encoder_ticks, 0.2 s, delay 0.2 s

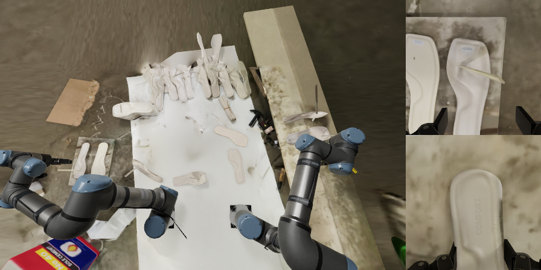R joints -117 -97 -96 -86 84 -128, 367 -619 230, -18 -3 -98, 97 18 -18, 59. L joints -18 -123 -74 -80 88 -108, 346 842 139, -1 -13 -99, 1 99 -13, 87. Camera 286 -2 1215, 21 0 -98, 0 -100 0
714,940,960,1074,3002,596,59,1842,649,1206,1133,3045,824,87

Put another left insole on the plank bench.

714,939,961,1074,3002,596,88,1814,712,1098,1181,3042,786,87
